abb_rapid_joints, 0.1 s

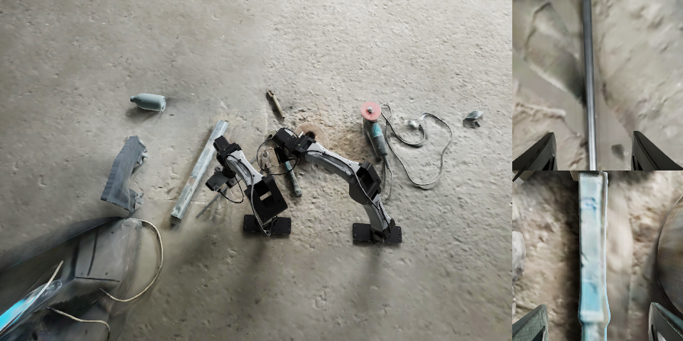R joints 56 129 109 -54 10 29, 306 172 63, 29 13 -95, 43 -90 1, 63. L joints 37 87 56 -62 -19 -104, 152 416 69, -25 23 -94, 64 77 2, 48. Camera -150 265 1277, 29 2 -96, 8 -100 0
T_ROB_R: MoveAbsJ [56.0,129.3,109.4,-54.2,10.0,29.2], vmax, fine, tool0;
T_ROB_R: g_MoveTo 62.8;
T_ROB_L: MoveAbsJ [37.2,87.5,55.7,-61.7,-19.4,-104.0], vmax, fine, tool0;
T_ROB_L: g_MoveTo 47.7;

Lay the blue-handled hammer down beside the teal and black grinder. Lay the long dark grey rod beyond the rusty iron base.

T_ROB_R: MoveAbsJ [56.2,130.0,109.8,-53.9,10.2,29.6], vmax, fine, tool0;
T_ROB_R: g_MoveTo 62.3;
T_ROB_L: MoveAbsJ [37.5,88.1,55.2,-62.8,-19.3,-104.8], vmax, fine, tool0;
T_ROB_L: g_MoveTo 46.9;
